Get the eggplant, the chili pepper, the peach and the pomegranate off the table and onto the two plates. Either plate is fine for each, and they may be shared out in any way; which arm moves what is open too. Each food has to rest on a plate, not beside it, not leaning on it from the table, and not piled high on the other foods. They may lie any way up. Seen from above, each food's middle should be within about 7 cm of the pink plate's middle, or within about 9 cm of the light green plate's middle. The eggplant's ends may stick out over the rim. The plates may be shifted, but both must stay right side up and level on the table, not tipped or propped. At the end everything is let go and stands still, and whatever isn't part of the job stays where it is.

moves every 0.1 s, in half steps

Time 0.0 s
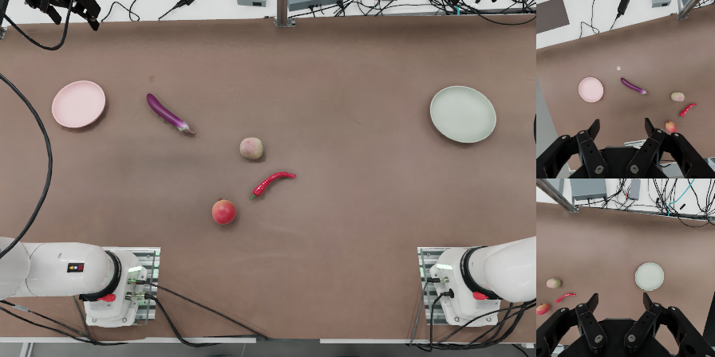C573 R615653399498600502600501509090e635599282 L387651387496600501598504480089e380596270

R481512489500502500485 L502514500500496500495
R461524476500506500485 L504528501500494500495
R424546455500512500466 L510556503500486500485
R393562432500518500480 L515580506502478498490
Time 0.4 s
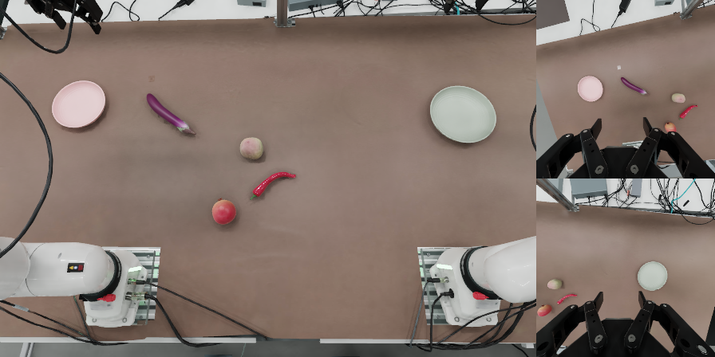C573 R609658397498600502600502506066e634599281 L387655387496600500599504484078e380596270

R373572411500522500481 L521604507502470498485
R369576400500526498500 L525618506502464498494
R372578394502528498500 L530624502503458496495
R377578397502530498500 L530626502503454496500
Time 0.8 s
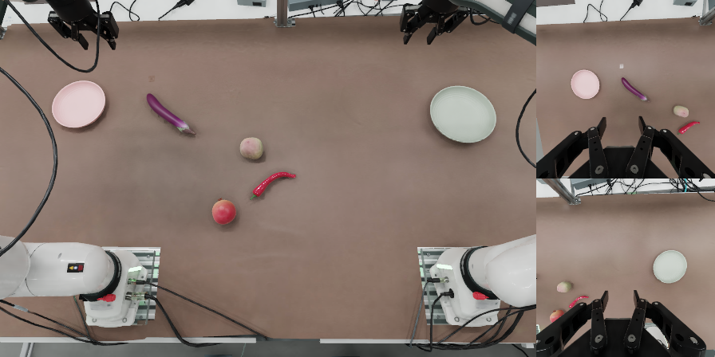C573 R586670385498600500600502495055e632597275 L390672389496600500600504503068e380596271

R383578400502532498500 L530624502503450494500
R385576404502534498500 L530624502503448494500
R384576406503536496500 L532622503503446494500
R382576408503536496500 L532622503503446494500
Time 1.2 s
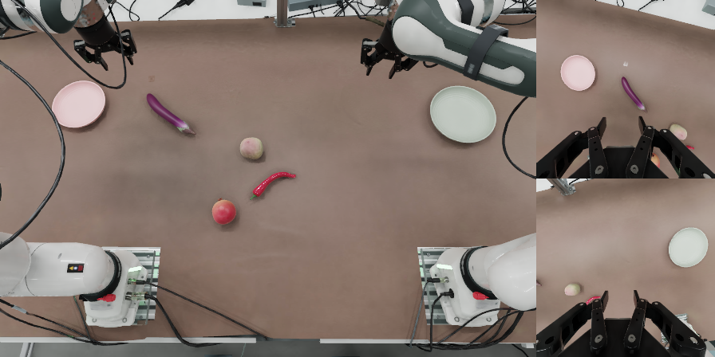C573 R566683371498600500598502478055e629596272 L393692390497600500596503529068e381597275

R381576412503536496500 L532622503503446494500
R381578416502536498500 L532622505501446494500
R378580422503536496500 L532622505501446494500
R375584427503538496500 L532622505501448494500
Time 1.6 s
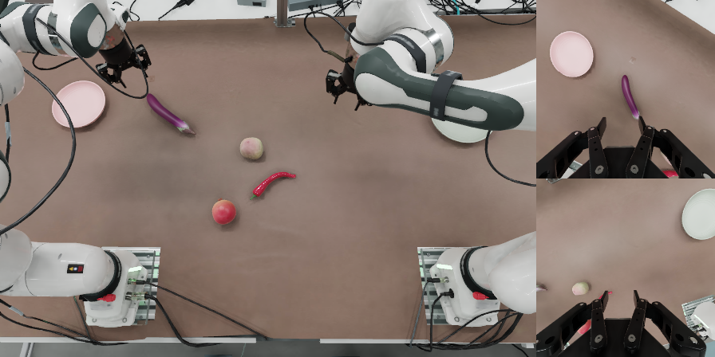C573 R546695357498600500592502461055e625597272 L396711391498600500584502554068e381599281

R373586429503536496500 L529622506501450496500
R371586431503536496500 L527622506501454496500
R370586433503534496500 L523612505503460496500
R368584434503534496500 L520604505503466496500
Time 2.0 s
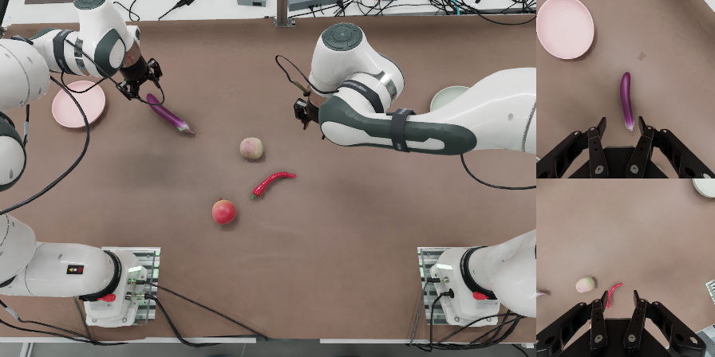C573 R526709343498600499584501445055e617600276 L399729391499600499570501571068e382603290

R366584436503532496500 L514586502503474496500
R361584439503530496500 L510572501503480496500
R365594444503528496500 L506550503502488498500
R368602447502526498500 L504536501502492498500
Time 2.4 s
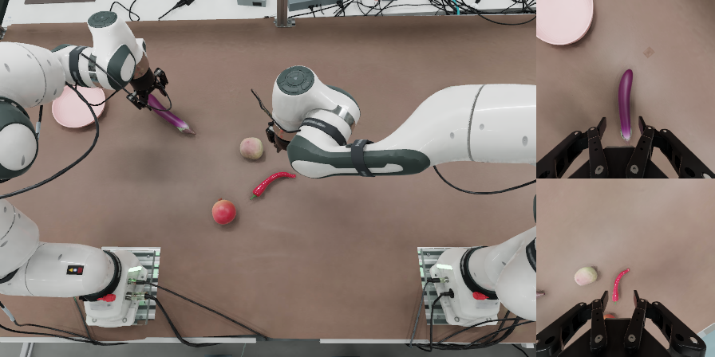C573 R507722331499600499575500434055e606607281 L400741392500600499564501577068e382607296

R390608462502522498500 L504518501
R413608475502520498500 L504506501
R444588496502514498500
R466568509505508497500 L504498501
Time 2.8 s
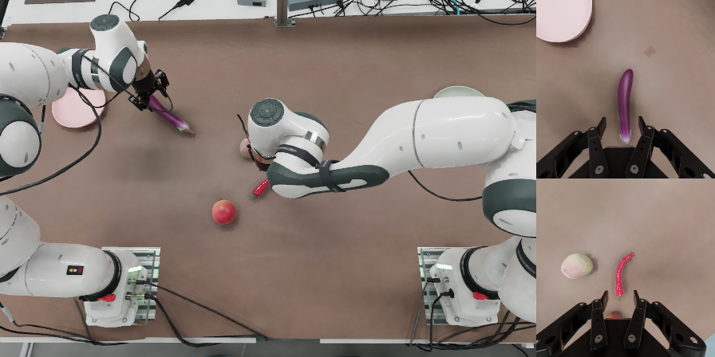C573 R495737323499600497569499428055e595615286 L400743392500600500563501577068e382608297

R483534518507504497500 L504498499
R489510519506504499500 L502498498
R491496517506504499500 L501498496
R494490513506504499500 L499498496
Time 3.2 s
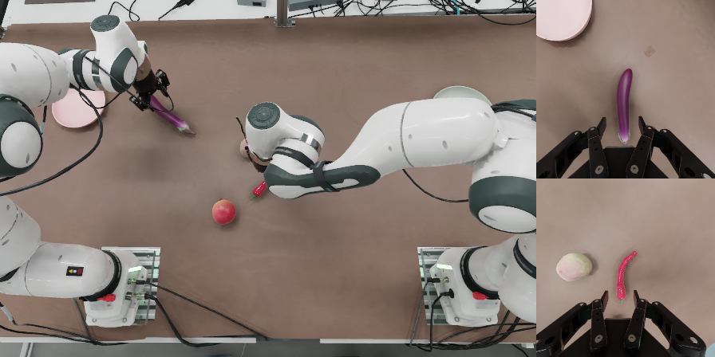C573 R494742324499600497569498427055e593619288 L401743392500600500562500578068e383608297

R496492512506502499500 L498496498
R498494512507502497500 L498496498
R499496510507502497500 L500496498
R499498506 L500496498
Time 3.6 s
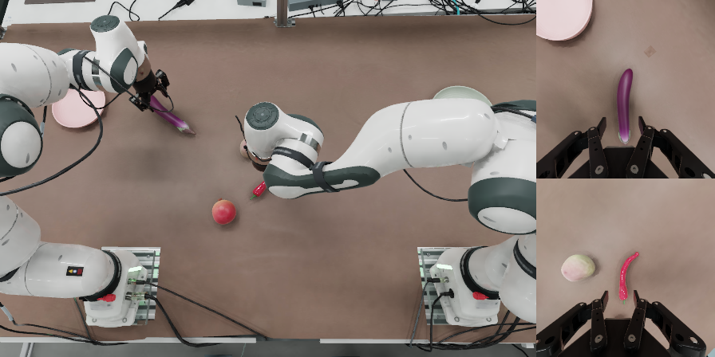C573 R493742326499600500568500427055e592619287 L401743392500600500562500578068e383608297

L500496498
L500496498
R504500501 L500496498
L500496498
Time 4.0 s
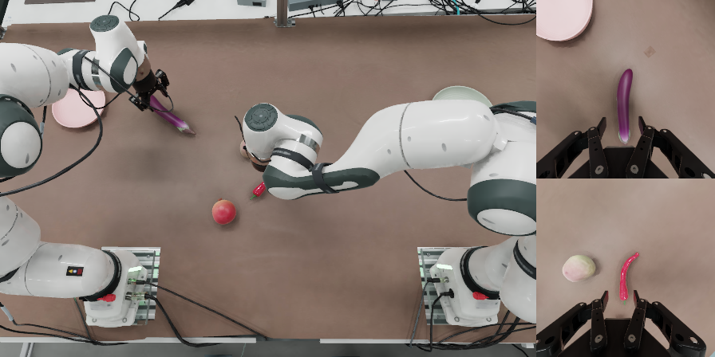C573 R493741326500600500568500426055e592619287 L401743392500600500562500578068e383608297

hold
hold
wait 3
R500520500 L500524500
R500540500 L500548500
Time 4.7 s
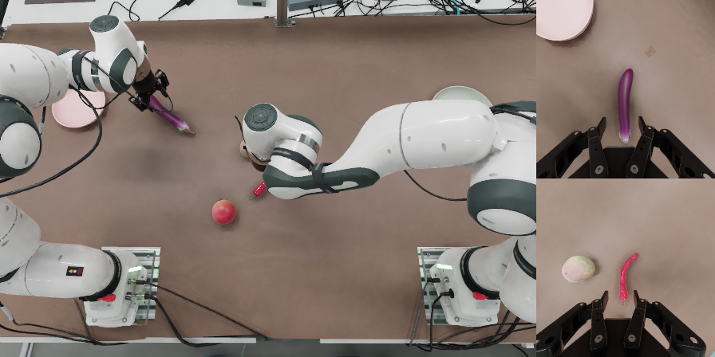C573 R493742326501600500568500427055e592619287 L401743391500600500562500578068e383608297

R498564500 L502574502
R496582499 L503598508
R492590501 L502606512
R490592501499502504500 L502606516
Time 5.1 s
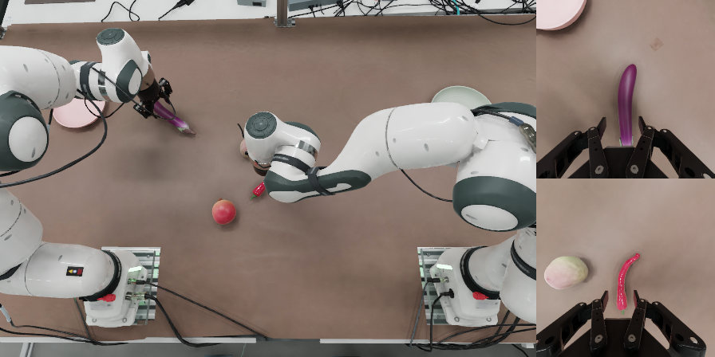C573 R494751326502600500568499427055e589623289 L401751390501600500562499578068e383610300

R490580503 L499586518
R487568504 L499564520
R487546504 L499540522
R487532504 L499524522
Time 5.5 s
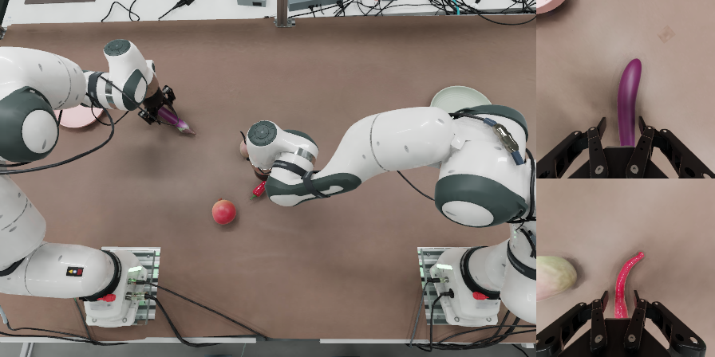C573 R494763325502600499568498426055e585628292 L401761389501600500562500579068e384614306

R490516503 L501516522
R493506503 L501516522
R493502503 L499516520
R493500503 L499516520
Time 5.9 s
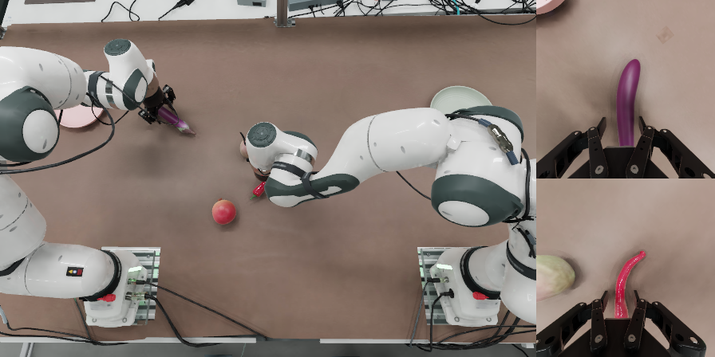C573 R494764325502600499568498426055e585629292 L401761390501600500562499579068e384614306

R493500503 L499516518500502502460
R495500503 L500514514500502502460
R498500502502502502460 L499510508500502502460
R500500500502500502460 L497504504500502502460
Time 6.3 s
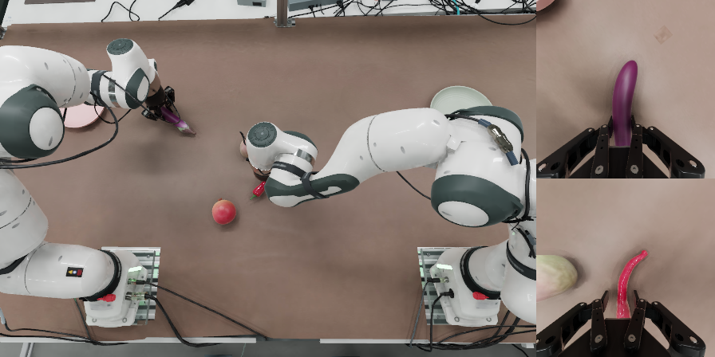C573 R493764326500600499567499426046e585629292 L401763392501600500562499578035e384616308

R502502498502500500460 L496500499500502502463
R502502498500500500463 L496500497500500502465
R505502497500500500478 L496484497500500500466
R505502497500500500482 L496470497500500500466
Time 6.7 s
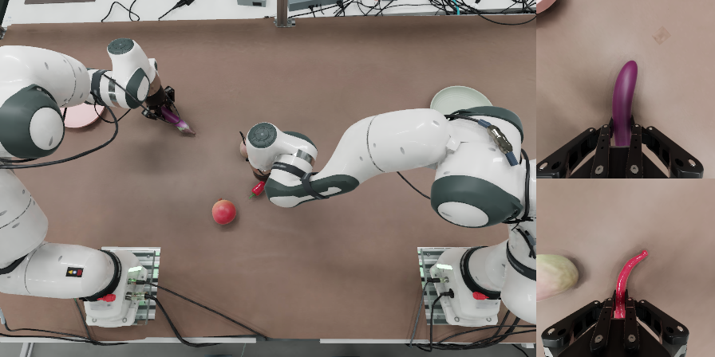C573 R493764326500600500567500426018e584629292 L401762392500600501563499578034e384616308

R505478497500500500482 L494440497
R507454497500500500483 L491410495
R531414509 L471382492
R556376516 L451364489
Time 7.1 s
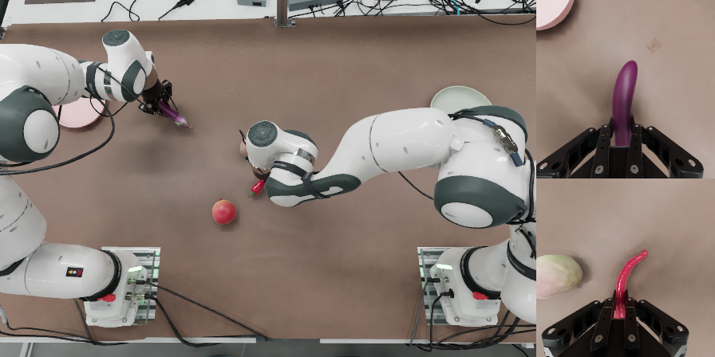C573 R493760327499600501567501426018e587627291 L400754395500600501562499578034e383613305

R605376531 L421374487
R646388541 L401392486
R673424545494498499490 L385422485
R685454545492498499490 L381446485
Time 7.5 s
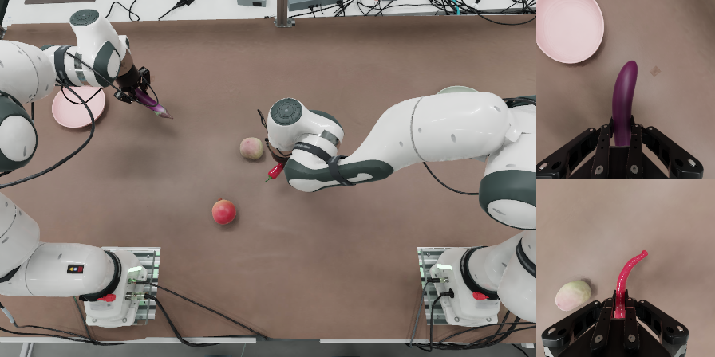C573 R507747335501600504566502425018e597616288 L387741396498600502562500579034e380608298

R684476543492496501490 L381466485497502495490
R676484542492496503490 L385476487497502493490
R668486541493496505490 L388480492497502493490
R663484544493496505490 L391480496497502493490
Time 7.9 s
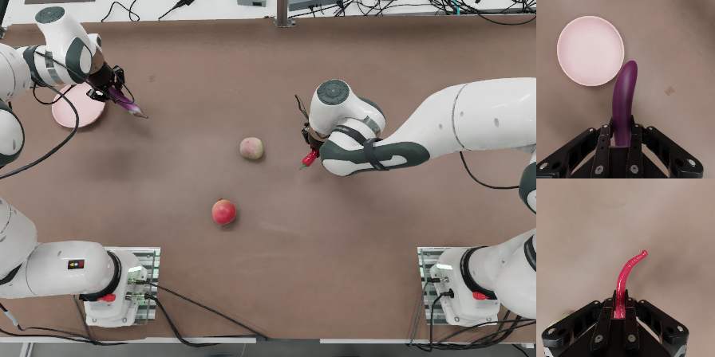C573 R538746346503600502566500425018e610607287 L364739396497600501562501579034e374607297

R661482544495496505490 L393484501497502492490
R661480546495496505490 L392488505497502492490
R659480547495496505490 L392494509499502490490
R659480547497496506490 L391498510499502490490
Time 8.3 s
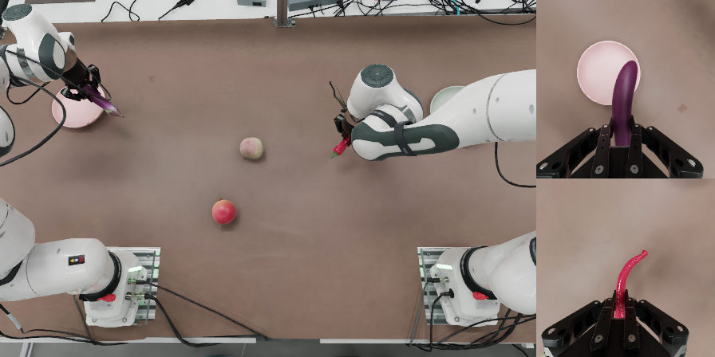C573 R560746354503600501566499425018e618604286 L346737397496600500562502579034e370608298

R657480549497498508490 L393500513499502490490
R655480549497498508490 L395502515499502490490
R654482551497496508490 L403506516499502490490
R652482552497496508490 L411508515499502490490
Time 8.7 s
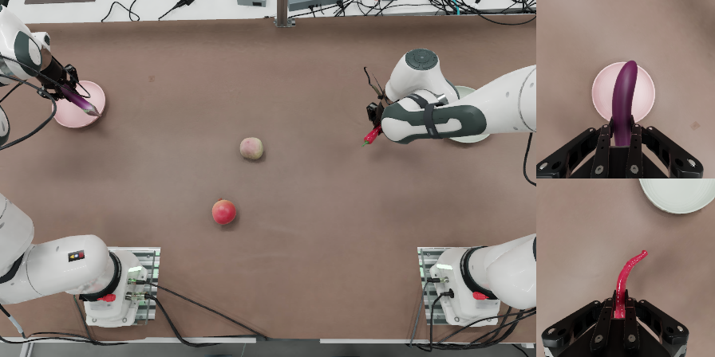C573 R586746364503600501566499425018e625602285 L327738398495600500562503578034e364611301

R650482554499496508490 L431514514499502490490
R648484554499496508490 L447518515500502488490
R648484556499496508490 L472520512500502488490
R647484558499496508490 L488520510502502488490
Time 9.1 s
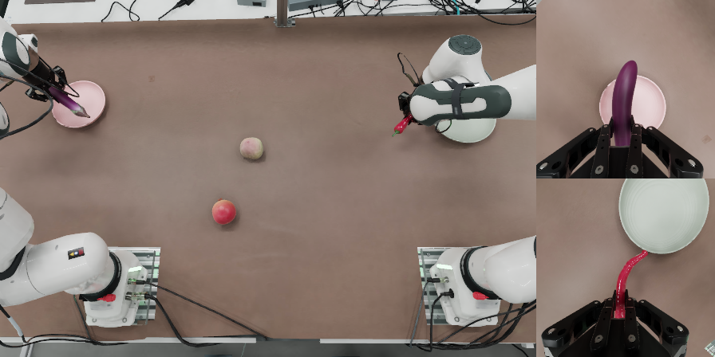C573 R614745373503600501566498425018e632601287 L315742399496600499562503578034e359616305

R646486564499496508490 L503510508501500490490
R644488569499498506490 L511502506501500490490
R643496571497498506490 L513494506503500490490
R641506573495496507490 L514490504503500490490
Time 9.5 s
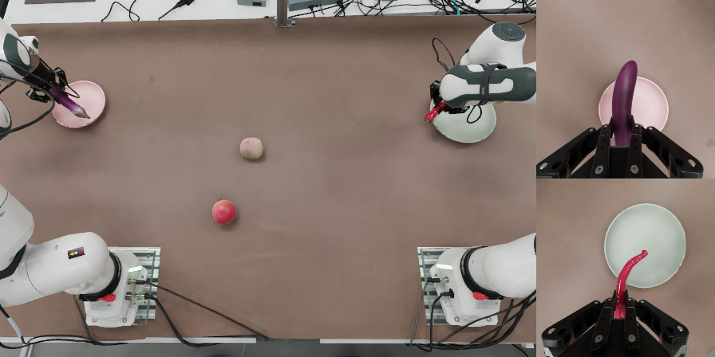C573 R639744382503600502566500425018e637602290 L314744399496600499562504578034e358618306

R623516568495496507490 L514490504503500490490
R608526564495496507490 L514492502503500490490
R570532549495496507490 L512492500501502492490
R539536538495496507490 L508492497501502494490
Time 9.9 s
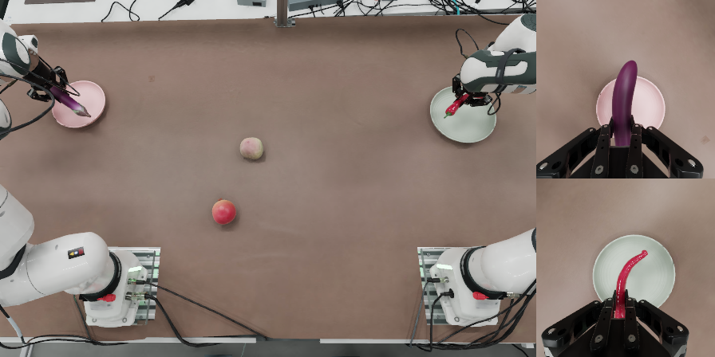C573 R657747389504600501566499425018e641606297 L315743400499600500562501578034e358618306

R510526526497496510490 L505494497
R495514520497496510490 L503494496
R492502515499494508490 L503496496
R492496513499496508490 L505496497
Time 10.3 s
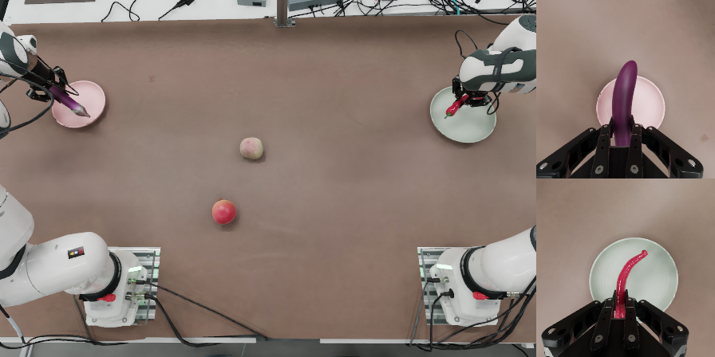C573 R658750390504600500566498425018e641609301 L315743400500600500562500578034e358618306

R490494513499496508490 L506496499
R490494511499496508490 L506496499
R493496509499496508490 L504496499
R495500505499496506490 L501496496
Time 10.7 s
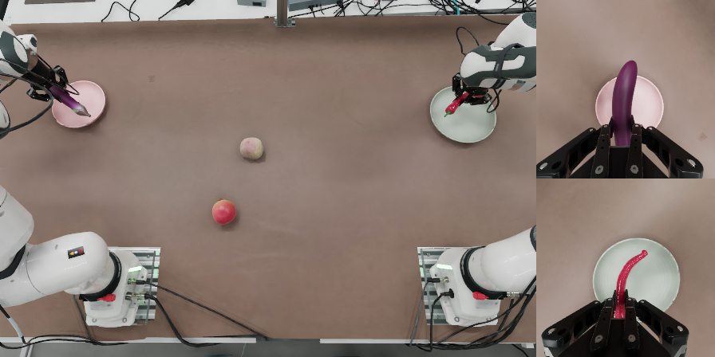C573 R658749392501600500567500425018e641609301 L316743400500600500563500578034e358617306

R497502504 L501498496
R498504500 L501500496
R498504500 L501502496
L501502496
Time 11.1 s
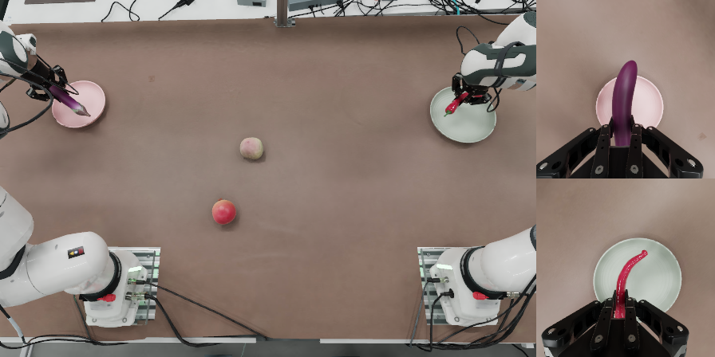C573 R657749392500600500567500426018e642609301 L315742400500600500563500578034e358617306

L501502496
hold
hold
hold
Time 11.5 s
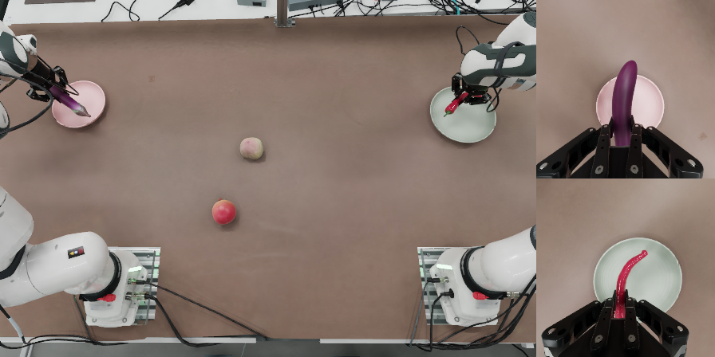C573 R657750392500600500567500426018e642610302 L316743400500600500563500578034e358617306

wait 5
R503520496 L499516504
R507542495 L499532508
R507560495 L497550510
R507574497 L496566512
R505566497 L494570515
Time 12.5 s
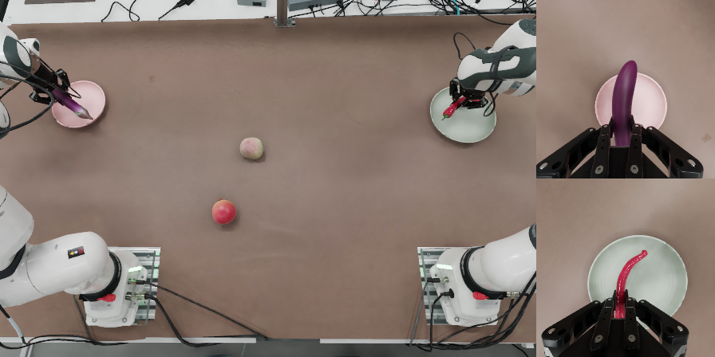C573 R658756391500600499567500426018e642612305 L316746399500600500563500578034e358618306

R502552500 L494566515
R500528502 L493552517
R499512504 L493540517
R499502506 L493528517
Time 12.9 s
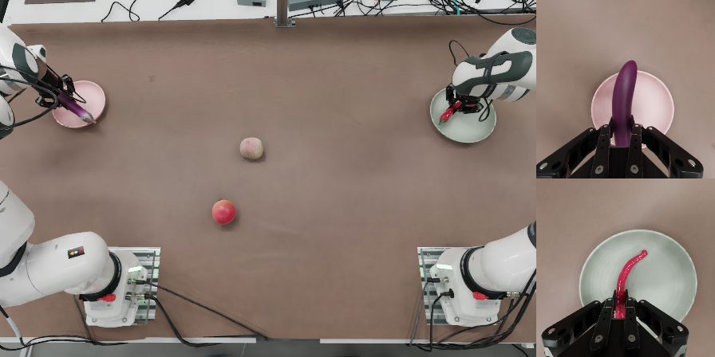C573 R658761390500600499567499426018e642614308 L316752398500600499563501578034e357620309

R501500506 L493520519
R501500506502500500524 L493518519
R501498504502500500524 L495518520
R499474504502500500524 L495516520502500500524
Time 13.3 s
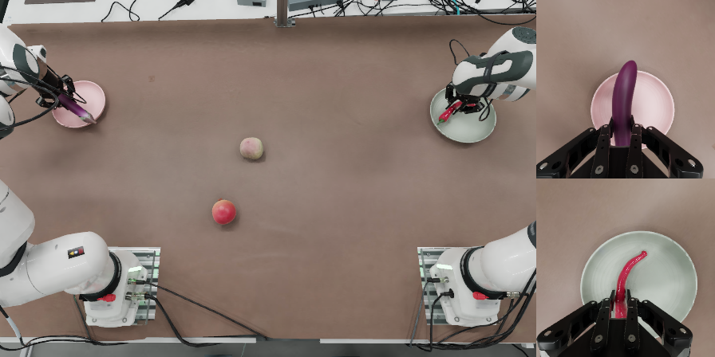C573 R658761391500600500567500426033e642614307 L316753398500600499563501578034e357621309

R500450502500500498515 L495516520502500500524
R479404495500498500500 L493488517502500500524
R460364484498494500500 L494462515500498498517
R414360469498482498540 L497420510500500498505
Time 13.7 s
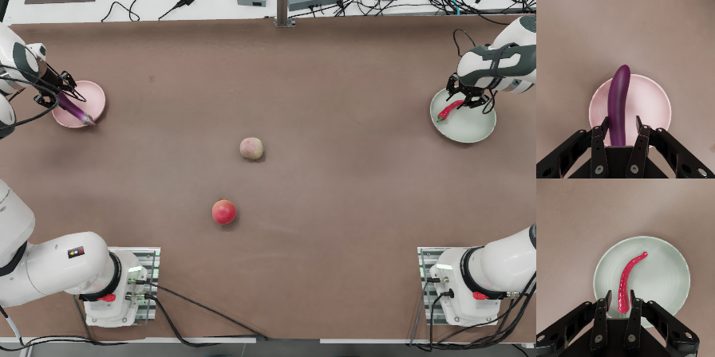C573 R655750393498600501568502427042e641610303 L315751401500600501562500578057e357621309

R377372458499470496540 L500386500
R347416443499460494540 L503382492
R334456433499454492534 L506390485
R334484431497450492522 L505426480
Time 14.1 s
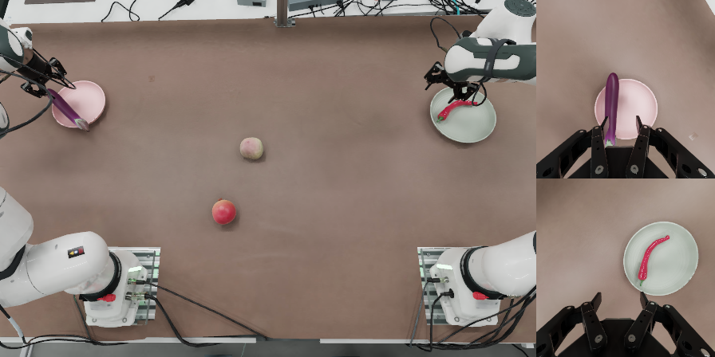C573 R630737389496600501582504442085e637603292 L315737403500600502563498578057e358617305

R339498436497448492509 L503460478
R345500443499442492500 L503484480
R350498448501438492500 L503494480
R351496452503434492500 L503494480
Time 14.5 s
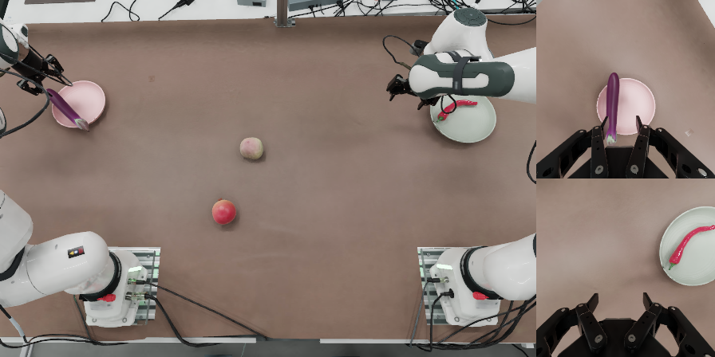C573 R606737383496600499593503464089e632603289 L315734403501600502562498578057e358615304

R351496454503432490500 L501492482
R348496458503432490500 L500492486
R343496465503430492500 L499492490
R343500469503430492500 L499492492
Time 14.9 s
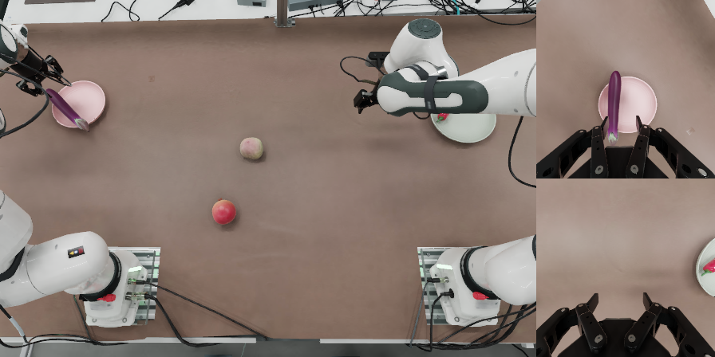C573 R576736374496600500600504503089e625603288 L315734401501600500562499578057e358615303

R342506473503428492500 L501494494
R342510477501430490500 L501498496
R339512479501430490500
R337512480501430490500
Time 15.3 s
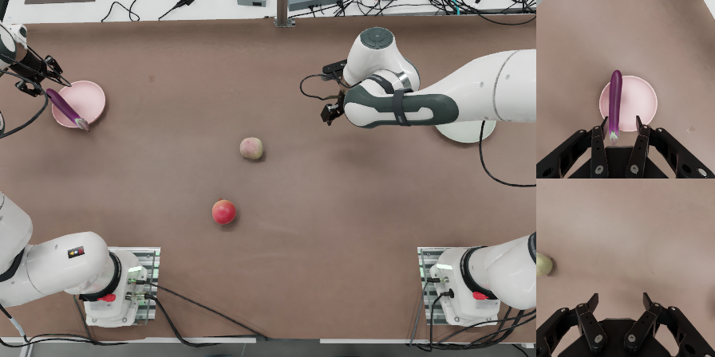C573 R550735368496600499592504538089e618607291 L316733401501600500562499578057e359614303

R337512482503432492500
R335514484503434492500
R335514484505436493500
R332514486505440491500 L496500501
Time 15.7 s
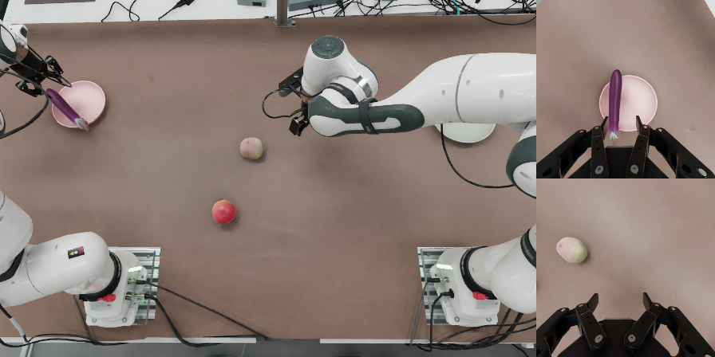C573 R524735362496600498575504567089e608614296 L316733400501600500563499578057e359614303

R330514485505442491500
R328516487505446493500
R326520489505450493500
R343530493505458493500
